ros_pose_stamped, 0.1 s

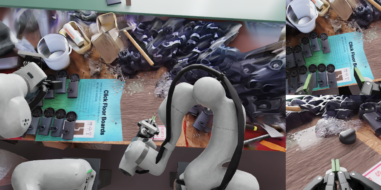R 304 -75 41, 84 -37 -40, -40 -92 -1, 3. L 345 363 400, 46 0 -89, -2 -100 -1, 87. Camera 33 -35 1141, 35 2 -94, 4 -100 -1
right_pose: {position: {x: 0.3040, y: -0.0752, z: 0.0410}, orientation: {x: 0.818, y: -0.174, z: 0.537, w: 0.111}}
right_gripper: {position: 0.0028}
left_pose: {position: {x: 0.3454, y: 0.3629, z: 0.4002}, orientation: {x: -0.971, y: 0.009, z: -0.238, w: 0.001}}
left_gripper: {position: 0.0872}

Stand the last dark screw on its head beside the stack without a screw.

right_pose: {position: {x: 0.3057, y: -0.0790, z: 0.0375}, orientation: {x: 0.815, y: -0.170, z: 0.541, w: 0.116}}
right_gripper: {position: 0.0004}
left_gripper: {position: 0.0873}
